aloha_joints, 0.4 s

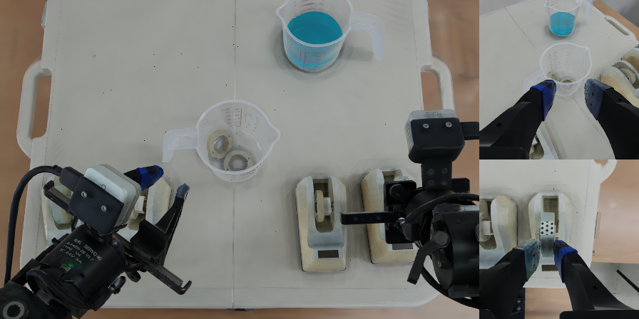R joints 19 43 -44 97 46 -33 -56, 299 -176 114, 42 -1 -91, 4 -100 3, 11. L joints -8 -50 51 101 -45 8 0, 302 75 173, 74 -54 -41, -57 -82 5, 26. Camera 157 -10 733, 29 3 -96, 0 -100 -3
[-0.146, -0.870, 0.894, 1.758, -0.783, 0.148, 0.001, 0.28, 0.335, 0.754, -0.765, 1.698, 0.809, -0.584, -0.978, 0.12]

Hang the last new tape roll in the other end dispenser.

[-0.197, -0.867, 0.865, 1.852, -0.890, 0.349, 0.347, 0.29, 0.302, 0.713, -0.694, 1.680, 0.757, -0.541, -1.015, 0.00]
